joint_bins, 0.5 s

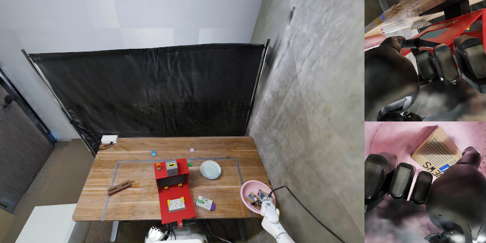R joints -117 -68 36 -113 -7 -35 9, 375 -578 45, 14 16 -98, -65 76 3, 85, tips -8 -110 247, -8 -211 247, 13 -140 144, 30 -147 140, 45 -146 122. L joints 110 21 6 -110 92 -20 55, 223 47 72, 53 -66 -53, 72 3 69, 13, tips -36 147 235, -37 168 234, -17 145 148, 0 151 137, 18 158 128. Camera -85 -9 1340, 71 -4 -71, -5 -100 1

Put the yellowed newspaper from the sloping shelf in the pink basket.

113 136 160 110 120 123 152 235 128 128 128 128 128 128 128 128 128 128 128 128 128 128 128 128 128 128 128 128 128 128 0 128 128 128 128 128 128 128 128 128 128 128 128 128 128 128
